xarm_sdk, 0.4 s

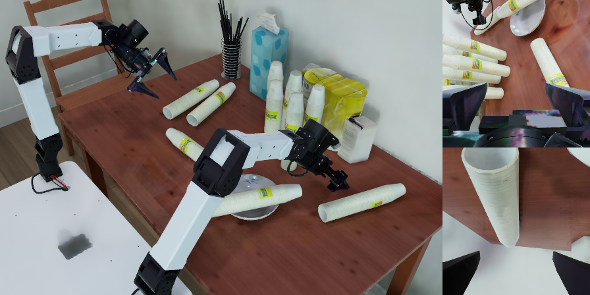R 593 -336 106, 64 -35 -69, 32 93 -18, 80. L 361 170 254, 36 -72 -59, -66 25 -71, 79. Camera -237 -854 988, 48 60 -64, 78 -62 0
right.set_servo_cartesian([593.4, -336.3, 105.9, -165.2, 44.8, 171.7])
right.set_gripper_position(772)
left.set_servo_cartesian([360.7, 170.0, 254.1, -129.8, -22.7, -135.4])
left.set_gripper_position(761)

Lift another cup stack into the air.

right.set_servo_cartesian([600.0, -359.2, 90.2, -165.8, 42.0, 172.2])
right.set_gripper_position(774)
left.set_servo_cartesian([360.7, 170.1, 254.0, -129.9, -22.7, -135.4])
left.set_gripper_position(772)
